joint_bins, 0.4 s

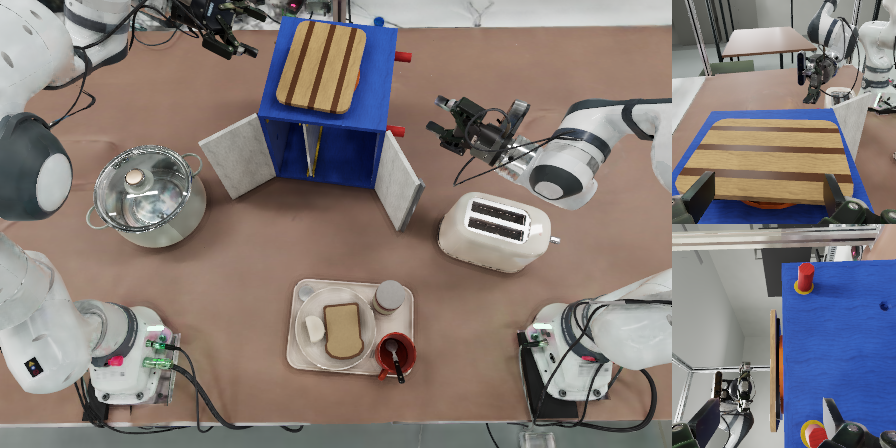R joints 26 -11 0 -160 149 116 -73, 440 -188 302, 58 81 -2, -2 -1 -100, 82. L joints -57 17 49 -104 -80 96 118, 559 173 400, -12 -90 -41, -99 14 -2, 85. Camera -89 23 1036, 35 0 -94, -1 -100 0

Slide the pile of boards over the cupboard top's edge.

129 129 127 128 129 126 128 246 129 131 125 126 125 129 132 255
